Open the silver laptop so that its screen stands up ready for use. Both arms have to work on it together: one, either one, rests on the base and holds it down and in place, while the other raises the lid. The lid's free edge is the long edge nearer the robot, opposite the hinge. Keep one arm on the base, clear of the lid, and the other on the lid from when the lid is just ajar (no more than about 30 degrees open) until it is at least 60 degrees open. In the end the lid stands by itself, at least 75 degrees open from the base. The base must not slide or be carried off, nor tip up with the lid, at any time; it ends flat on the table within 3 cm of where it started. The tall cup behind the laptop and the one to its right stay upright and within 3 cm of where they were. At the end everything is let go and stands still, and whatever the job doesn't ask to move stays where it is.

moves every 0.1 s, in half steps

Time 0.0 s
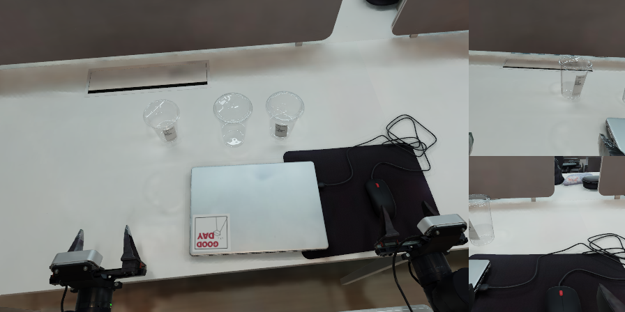C562 R583660305491511599600504508088 L435654293494506600600494507088

R491508500494498504460 L517498510496504498460
R485514500488498508460 L532498521494510495460
R481522498483498512460 L547500526494512495460
R482522496482500511460 L557504529494512495460
R482522496482500511460 L555508528493510497460
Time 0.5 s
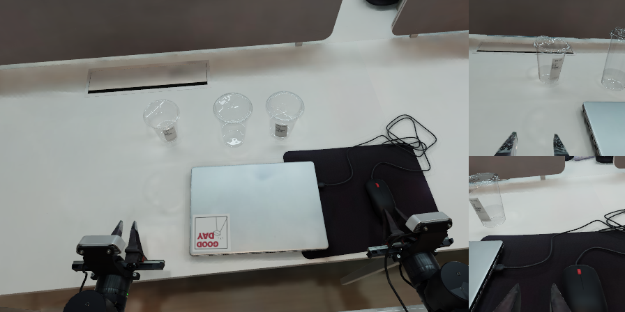C562 R578667304486524596599512511013 L446659298504518598600492497017

R483524494482502509476 L553508523495508497474
R482528492481502507500 L558512518495508497493
R482530492480502506500 L559516514494510499500
R484532488480502504500 L562516509496510500500
R483532485479502502500 L566516506497510501500
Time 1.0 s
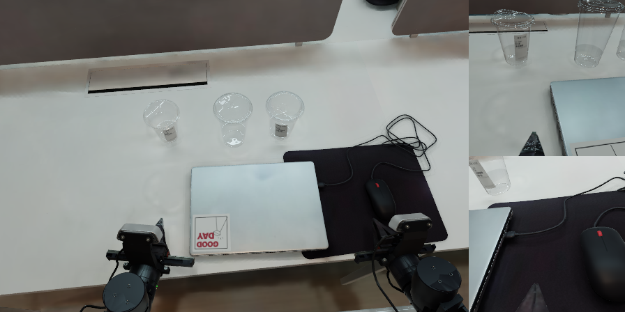C562 R572676301483540590598517511000 L461667300514528595599494487000

R483534484479504502500 L565516503499508502500
R485534480480504500500 L564512499502508501500
R484532477480504495500 L565510493503508499500
R484532477481504493500 L564512490503508499500
R485526475486504491500 L564512486503506499500
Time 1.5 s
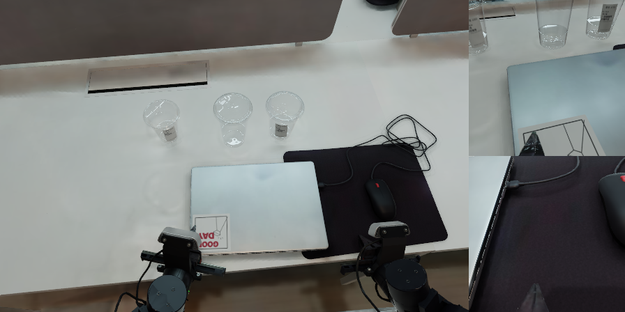C562 R567687295484557580598515509000 L478674298522532592597498477000

R484520473490504489500 L566512482504508500500
R484516473491504485500 L562512480504508500500
R481502478500504487500 L560512475505506498500
R478490481508502488500 L560512470506506496500
R476484485511502490500 L558512470506506496500
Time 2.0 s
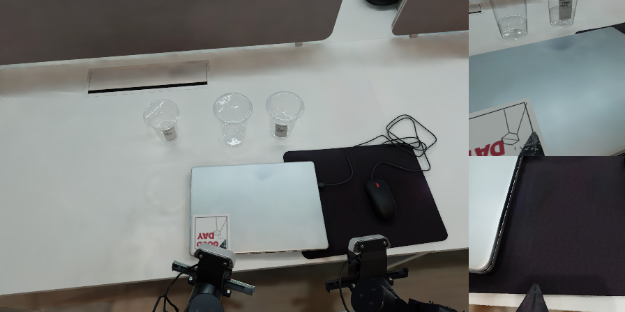C562 R561691288488563577599504512000 L492679292529531591595501469000

R472476485516500494500 L554510465506506496500
R468468488519498498500 L546510466506506496500
R471468491520500500500 L536508470506504496500
R478472494518500499500 L528506478506502496500
R487476499513502500500 L520502485504502495500
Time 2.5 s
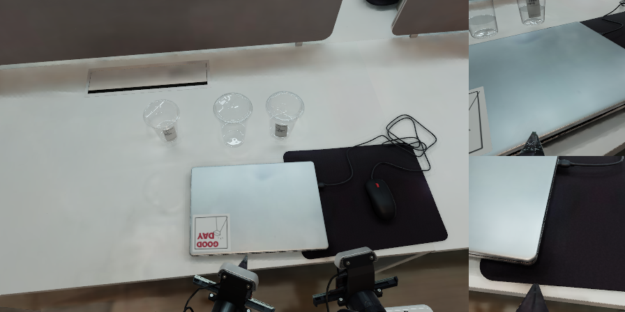C562 R553687283486556582598499518000 L503683284535527589593502463000

R489478499511502501500 L515502487
R489480499511500501500 L513502486502500496500
R491482500511500501500 L509504486
R491482500510500502500 L507502490503500497500
R491482500510502502500 L507502490
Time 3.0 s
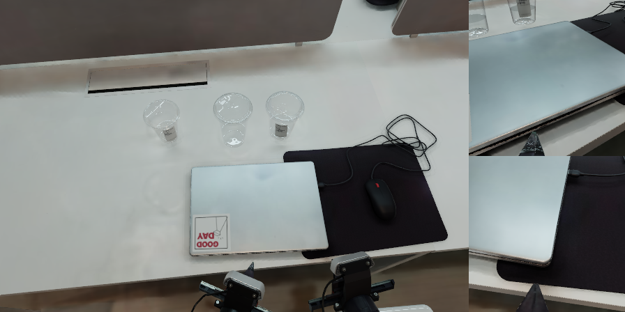C562 R550685282484552584598498520000 L507684280537526589592501461000

R491482500510502502500 L509500491
R493482501510502502500 L507502490501500498500
R497484503508502502500 L503502495
R500486504506502501500
R502488505507502499500
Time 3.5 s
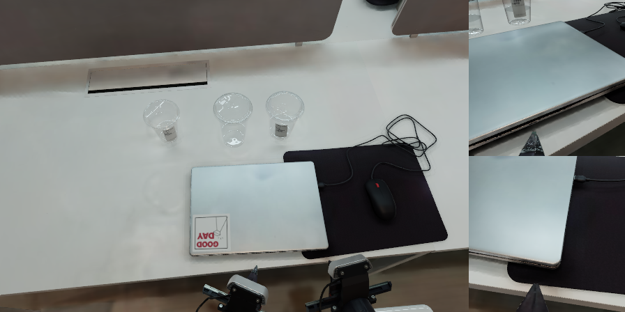C562 R548683281482549585598500521000 L509685279538525589592501460000

R504490506505502498500
R504490506505502498500
R502490505
R503492503
R501496503
R502498501
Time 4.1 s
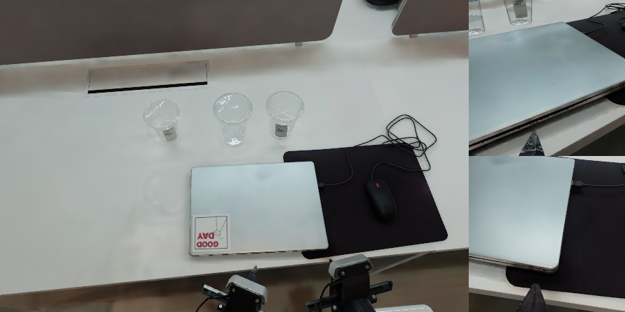C562 R548682281483548586598499520000 L508685279538525589592500461000

hold
hold
hold
hold
L497516505497496501500
L494532513495492502500
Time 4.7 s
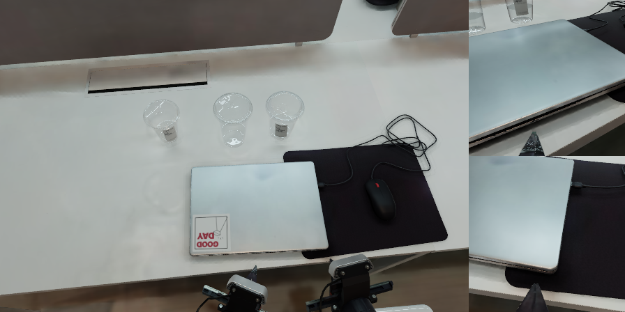C562 R548682281483547586598498520000 L508687279537526589592501462000

L493536519492488503500
L493532519490488502500
L494526513492490503500
L494520513494492504500
L495514515497494503500
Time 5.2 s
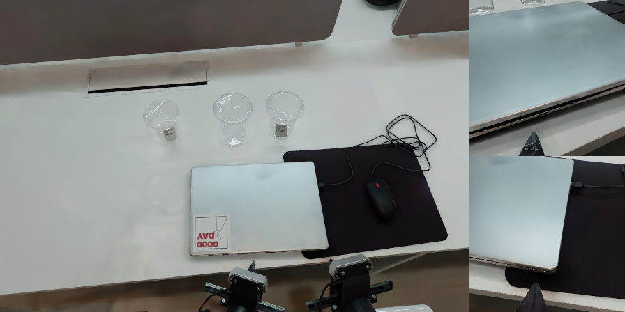C562 R548682281483547586598498520000 L508692282530531590595499469000

L494512517497494503500
L498512514495496502500
L499512511495498502500
L499510513
L500508513
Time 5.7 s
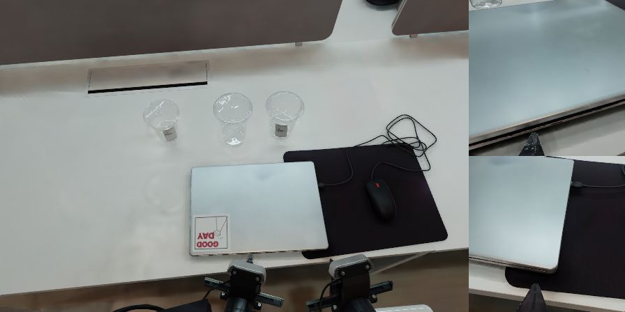C562 R548682281483547586598498520000 L506694286526533591596499473000

L502504510
L503500503
L504500500
L504500500
L504500500
L504500502
L504500500
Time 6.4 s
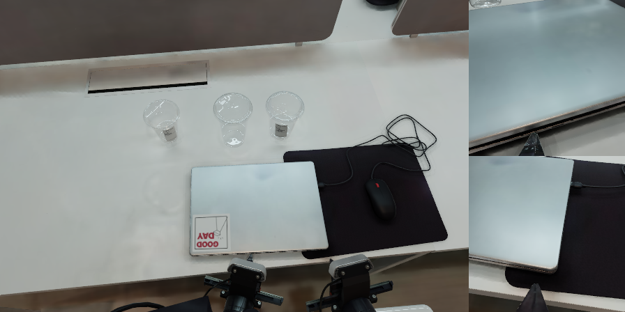C562 R548682281483547586598498520000 L506695287526534591596500473000

hold
R497502503 L504496502503500499500
R495504506500496500500 L500492504506500501500
R491508509500492500500 L501486507510498498500
R487514509498490499500 L501480507511498496500
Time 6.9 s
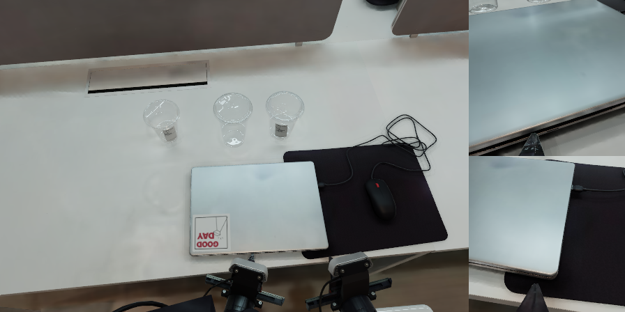C562 R548682283482546587598498521000 L507694287527532591596501471000

R482516509497490501500 L498478508513496495500
R480516510497490501500 L498470510517496492500
R480516510497490501500 L495456515516494490500
R479516508497488501500 L493442521514492489500
R484516517497490501500 L493434525512492488500
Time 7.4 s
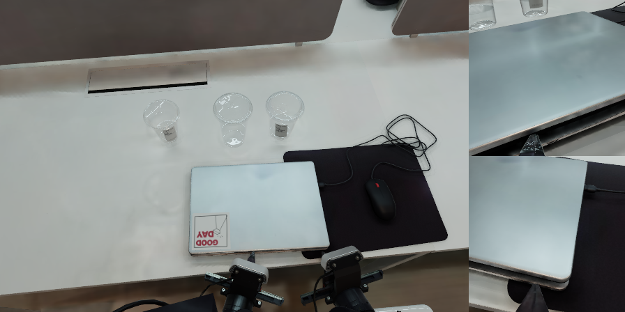C562 R545686286478547586597498525000 L508689288530526592595503468000

R488518525497494501500 L492432527511490490500
R488518525497494501500 L491440524508490493500
R488516521499494502500 L491450520507490494500
R487512514498494504500 L490462517504492495500
R489514506498494504500 L491464515504492495500
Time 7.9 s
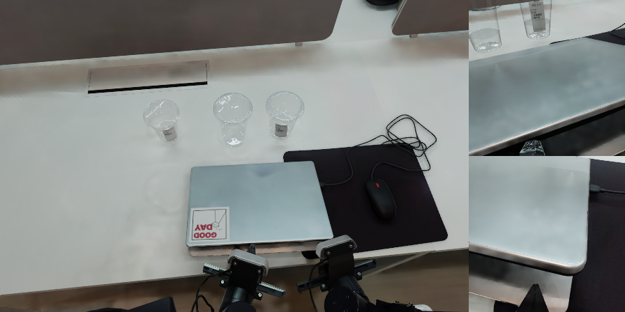C562 R545689292479547586597498525000 L508680291531523592595502468000

R491518500498494504500 L491466515504490495500
R493518497498494504500 L491468515505490494500
R492510498498494504500 L491474514505490494500
R494508495 L491476514505490494500
R495512491 L491476514505490494500
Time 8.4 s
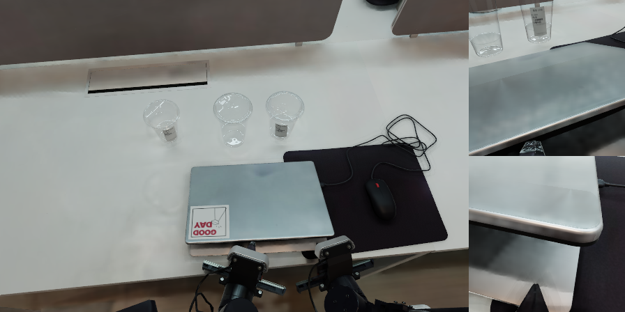C562 R545692292478547585597498526000 L508678292530524592595503468000

R496516489 L491474514505492494500
R497520488496496500500 L491476514505492494500
R496520489494494499500 L492478512505490494500
R496520489492492498500 L491482509505490494500
R497518488492492498500 L491482509505490494500
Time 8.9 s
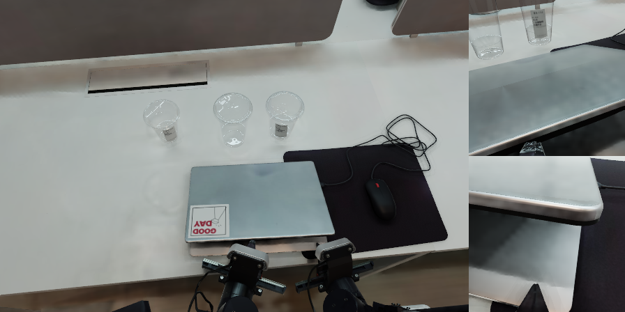C562 R545692292479544588597499524000 L508677293530523592595503468000

R497518488491492496500 L491480509505490494500
R496518489491492496500 L491482509505490494500
R496520489491492496500 L492484507504492495500
R496518489493492497500 L493488506503494495500
R497518488493490497500 L494494504
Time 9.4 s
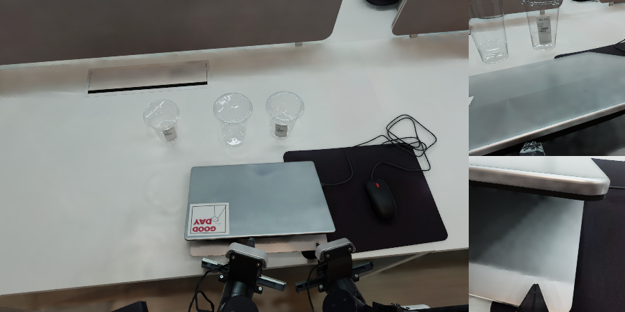C562 R545692292479543588597499524000 L507675293528521594596501471000

R496518489490490498500 L497498503
R496518489491490496500
R497518488491492496500
R497518488491492496500
R496518489492492494500 L498484508
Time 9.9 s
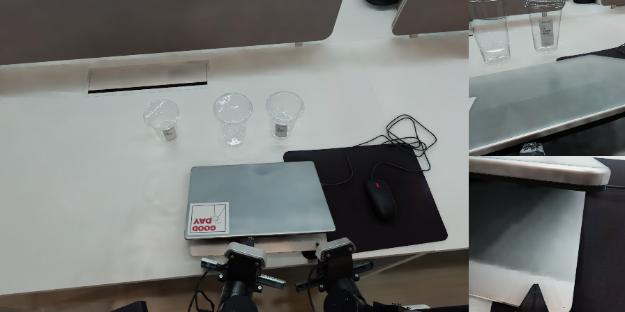C562 R545692292479544587597500524000 L506674294527520594596500472000

R498518490494492495500 L500466515502500501500
R498518490493492497500 L503448528
R496518489491492496500 L503438537504504502500
R497518488491492496500 L503432550505504503500
R497518488491490496500 L504432557505506503500
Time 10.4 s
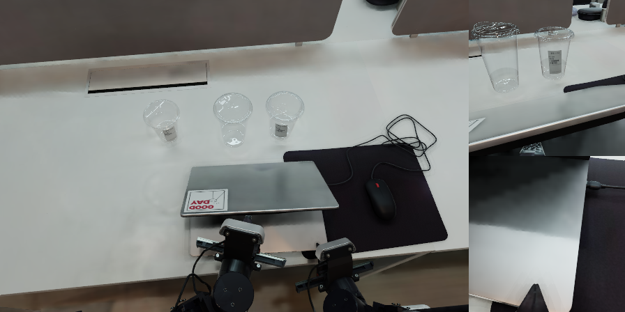C562 R545692292479544587597500524000 L505659303525516595597499475000

R496518489491492496500 L507436567503506503500
R496518489491492496500 L507442571503506503500
R496518489494492495500 L507454570503506503500
R496518489493492497500 L510466564503508503500
R496518489491492496500 L511476552503508503500
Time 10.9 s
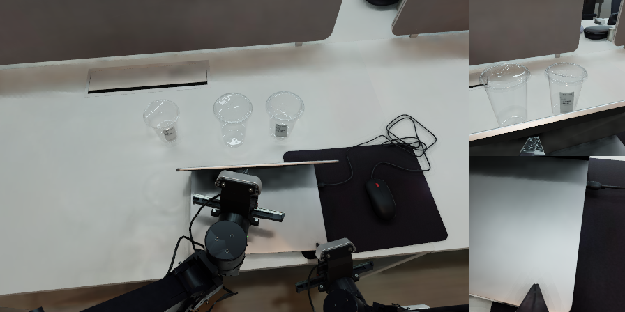C562 R545692292479543588597500524000 L504646321524512596597499476000

R496518489491490496500 L513486543501510503500
R496518489491490496500 L514492537501510503500
R496518489491492496500 L515494534501510503500
R497518488492492494500 L515498525498508504500
R497518488492492494500 L515500516498508504500
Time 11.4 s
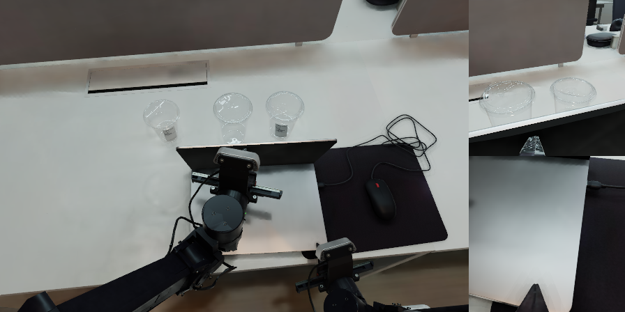C562 R545692292479544587597500524000 L503643329524510597597499476000

R498518490494492495500 L516502512498510504500
R498518490493492497500 L516504512498510504500
R496518489491492496500 L516504512499510502500
R496518489491492496500 L516504512499510502500
R496518489492492494500 L516504512498510504500
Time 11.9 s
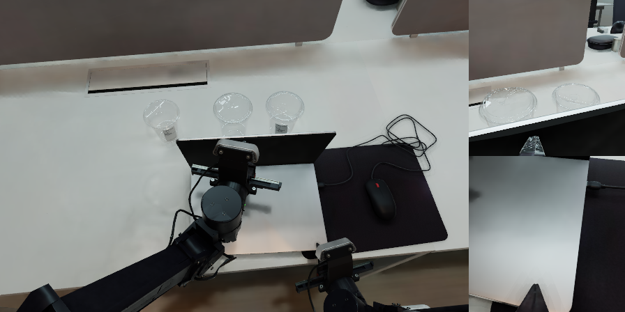C562 R545692292479543587597500524000 L503642333524510597597499476000

R496518489491492496500 L517506510498510504500
R496518489491492496500 L518508504498510504500
R496518489491492496500 L516508499497510503500
R497518488491492496500 L517508497497510503500
R497518488493492497500 L517510497497510503500
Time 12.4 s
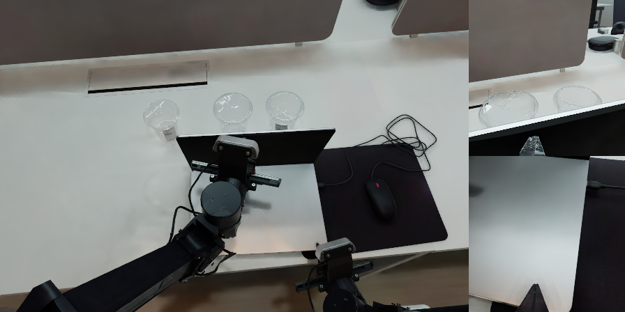C562 R545692292479544587597500524000 L503642335524509597597499476000

R496518489493492497500 L518508495497510503500
R498518490493492497500 L518510495497510503500
R496518489491492496500 L515510496497508503500
R496518489491492496500 L511510496497506503500
R496518489492490494500 L506508496
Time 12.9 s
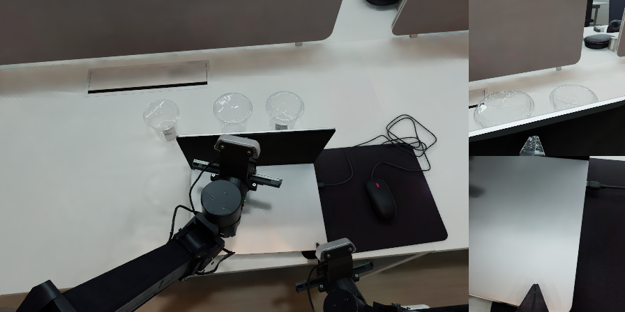C562 R545692292479543588597500524000 L504642335526510596596500473000

R496518489491490496500 L505506498
R496518489491492496500 L503504499
R497518488491492496500
R497518488492492494500
R496518489491492496500
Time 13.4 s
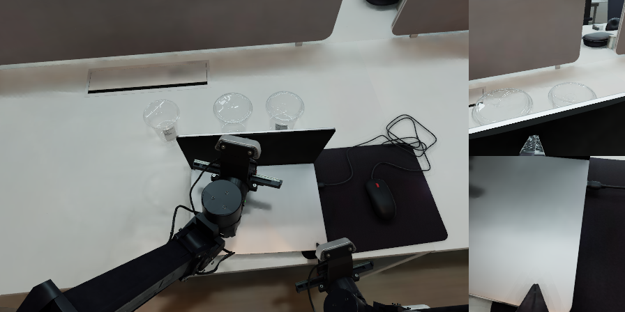C562 R545692292479544587597500524000 L505643335527511596596500473000

R495496496491492496500 L497502479
R494472499493492497500 L490502460497500501500
R499452497497496497540 L483500441497498501540
R508440497502500496540 L476502438496496500540
R513446495502502496540 L479506442496498500540
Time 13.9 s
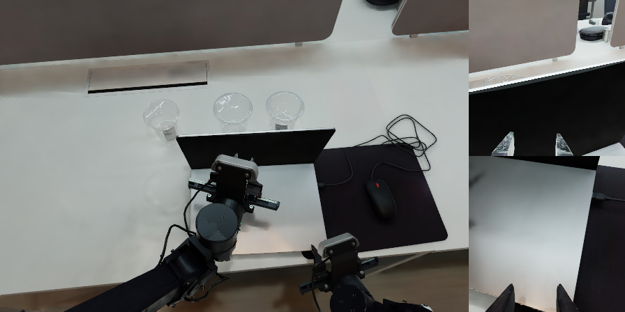C562 R544684291474549584596500529038 L502643323528513595596501471037

R510466498502504496540 L483504466496498500540
R511468501503504499540 L487504472496498500540
R509462500505504503526 L487504470496496500529
R507460499505504504510 L487504470496496498513
R508466502505506503500 L487504476
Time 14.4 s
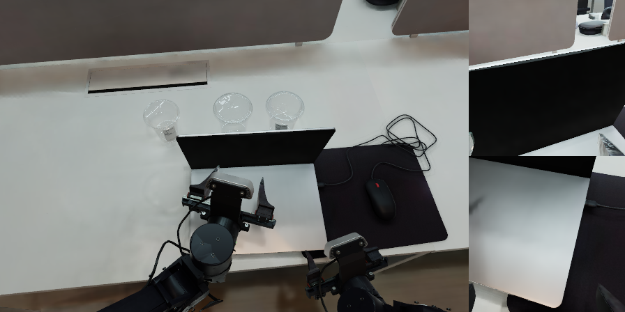C562 R546679289475550583595498530087 L501643316528516595596501472087

R507468503505506503500 L489504482
R505470503505506503500 L490502484
R505470504505506504500 L490502484497498501500
R505472504505504504500 L491502485
R505472504506504505500 L491504485
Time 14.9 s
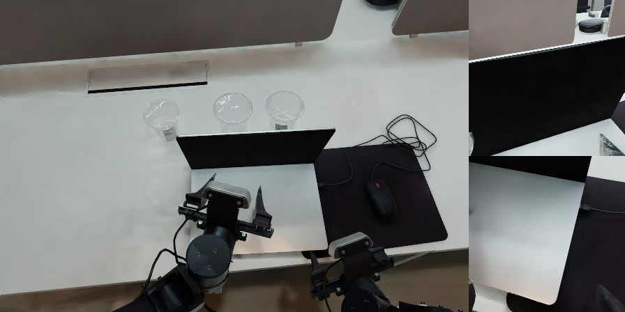C562 R547675288475550583595498530087 L499644311528517595596501472088

R503474503507504503500 L492506490
R502478505505504503500 L494504495
R501480507505506504500 L494502499
R499484506506506505500 L496500500
R499484506506504505500 L496500500
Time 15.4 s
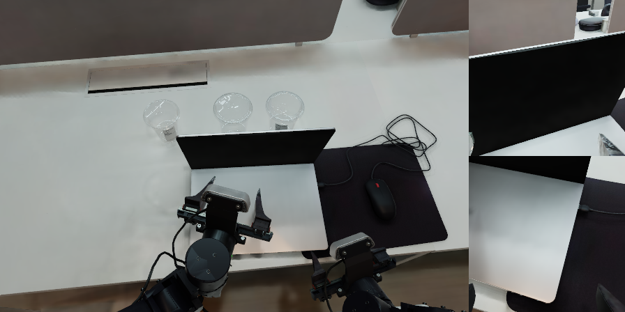C562 R547674288476551583595497530087 L499644310528517595596501472088

R500482509506504505500 L496500500
R500484509506504505500
R499488506505504504500
R498492504
R499494502
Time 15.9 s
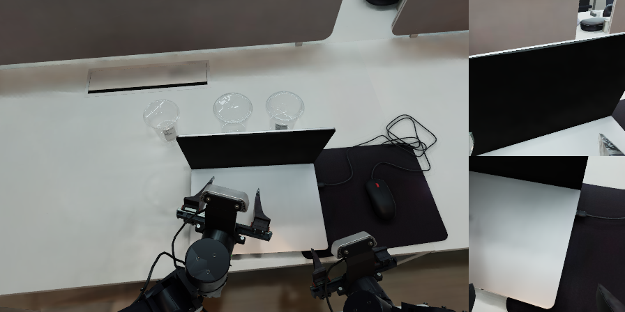C562 R547672289476548584596498528087 L498644310527517595596501473088

R499496502
hold
hold
hold
hold
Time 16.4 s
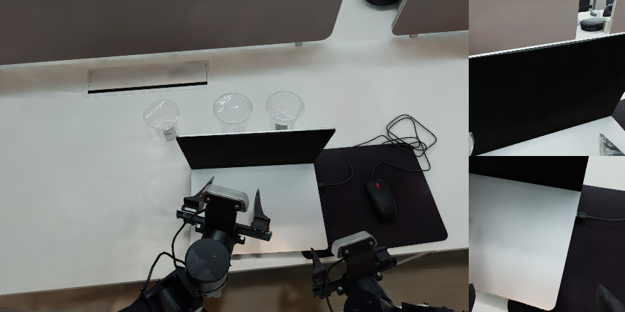C562 R547672289476548585596499528087 L498644310527517595596501473088

hold
hold
hold
hold
hold
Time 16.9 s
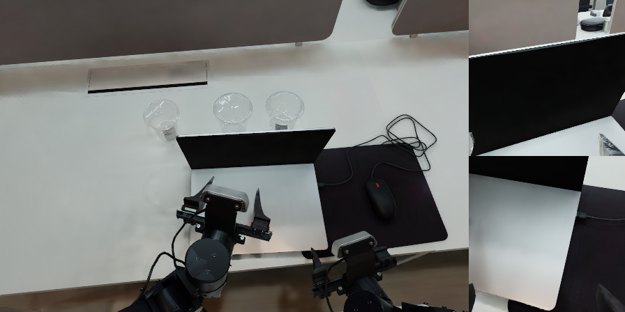C562 R547672289476548585596499528087 L498644310527517595596501473088

hold
hold
hold
hold
hold
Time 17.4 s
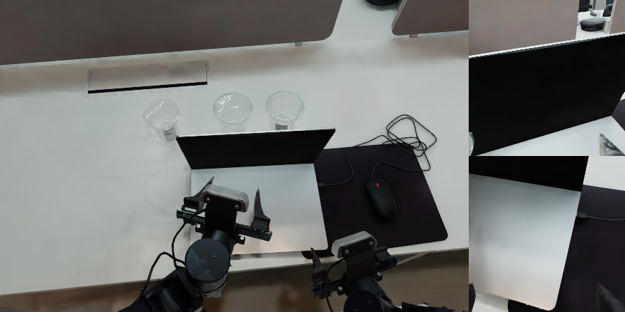C562 R547672289476548585596499528087 L498644310527517595596501473088

done
